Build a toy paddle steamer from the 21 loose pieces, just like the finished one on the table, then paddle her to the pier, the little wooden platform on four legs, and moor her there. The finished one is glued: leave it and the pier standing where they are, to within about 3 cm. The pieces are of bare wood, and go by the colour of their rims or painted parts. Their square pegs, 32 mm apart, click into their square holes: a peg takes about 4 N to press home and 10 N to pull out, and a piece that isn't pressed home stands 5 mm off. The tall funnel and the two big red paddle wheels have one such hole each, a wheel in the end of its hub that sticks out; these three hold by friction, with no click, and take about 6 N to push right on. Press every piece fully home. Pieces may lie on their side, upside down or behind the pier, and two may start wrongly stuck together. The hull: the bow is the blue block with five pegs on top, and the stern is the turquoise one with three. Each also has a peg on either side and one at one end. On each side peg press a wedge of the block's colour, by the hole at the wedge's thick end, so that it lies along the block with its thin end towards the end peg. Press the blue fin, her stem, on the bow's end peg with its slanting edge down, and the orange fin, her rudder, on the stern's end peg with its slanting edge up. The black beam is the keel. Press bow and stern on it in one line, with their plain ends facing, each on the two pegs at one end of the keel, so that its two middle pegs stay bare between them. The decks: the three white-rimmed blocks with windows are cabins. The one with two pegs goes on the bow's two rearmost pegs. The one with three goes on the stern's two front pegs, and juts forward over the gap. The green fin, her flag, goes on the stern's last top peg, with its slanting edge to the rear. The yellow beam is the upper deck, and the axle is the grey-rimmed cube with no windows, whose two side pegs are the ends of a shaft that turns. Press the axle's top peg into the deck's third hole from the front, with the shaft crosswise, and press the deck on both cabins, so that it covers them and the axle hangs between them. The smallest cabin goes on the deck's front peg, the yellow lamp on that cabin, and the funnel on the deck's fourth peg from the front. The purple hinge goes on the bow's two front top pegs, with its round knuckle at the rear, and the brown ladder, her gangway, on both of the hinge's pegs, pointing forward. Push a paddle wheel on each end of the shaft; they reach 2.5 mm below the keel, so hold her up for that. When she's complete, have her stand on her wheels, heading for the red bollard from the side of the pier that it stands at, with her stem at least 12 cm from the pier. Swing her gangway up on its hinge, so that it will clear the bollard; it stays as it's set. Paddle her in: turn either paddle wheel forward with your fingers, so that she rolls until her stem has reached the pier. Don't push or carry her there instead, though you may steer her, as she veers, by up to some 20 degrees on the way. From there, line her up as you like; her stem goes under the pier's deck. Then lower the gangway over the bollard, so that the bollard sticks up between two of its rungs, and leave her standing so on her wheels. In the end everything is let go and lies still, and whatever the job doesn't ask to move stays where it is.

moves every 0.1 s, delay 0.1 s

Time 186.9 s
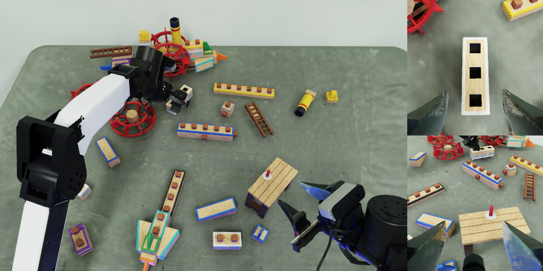C555 R540638313445545570578500562057 L475667398529582549586499449056

L504499503
L503499503
L503500502
L502500500
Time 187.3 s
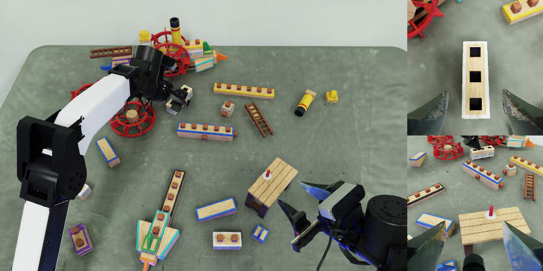C555 R540638313445545570578500562057 L475667399530581550586500449056

hold
hold
hold
hold
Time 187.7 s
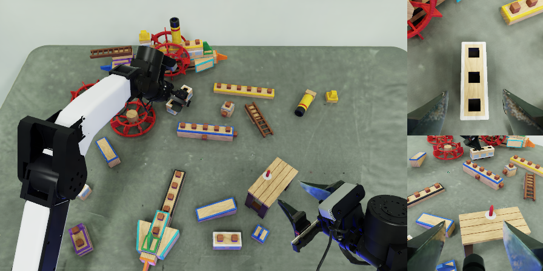C555 R540638313445545570578500562057 L476667399530581550586500449056

L501507504
L502514507
L502520507
L501520505
L501514504
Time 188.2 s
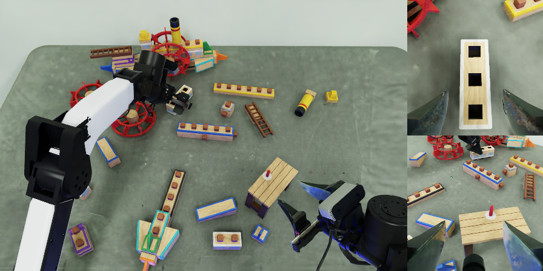C555 R540638313445545570578500562057 L476673400530581550586500449056

L501512503
L500508502501500500460
L500504501501500500460
L500501501500500500460
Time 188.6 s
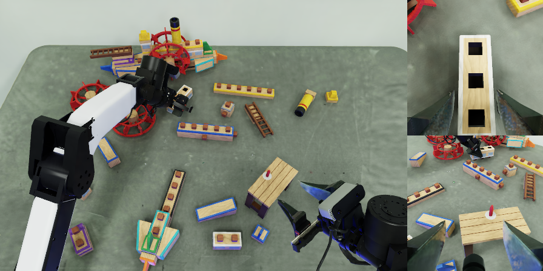C555 R540638313445545570578500562057 L477676401531581551586500448037

L499500501500500500469
L499500500500500500469
L499500500500500500469
hold
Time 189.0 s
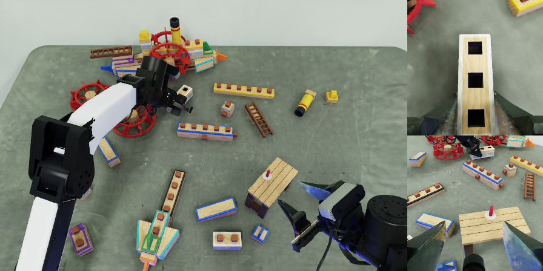C555 R540638313445545570578500562057 L477676401531581551586500448031

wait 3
R489494505503492499500 L500485495500499498490
R479488509506483497500 L500471490499497496490
R469482514511474497500 L507460485496492487490
R464480516514470497500 L514457482494487478490
R463482518518467499495 L522464475488483469490
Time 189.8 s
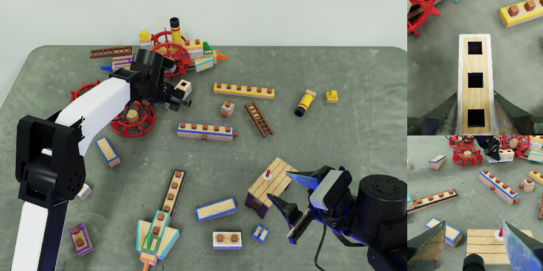C555 R530634318429542556559493580057 L478664396537578550589487456031

R463483519521466500495 L527467473485481464490
R467487517523466502500 L528467470482481461490
R471491516524467504500 L526465468479481461490
R476497513521471505500 L524464465476483462490
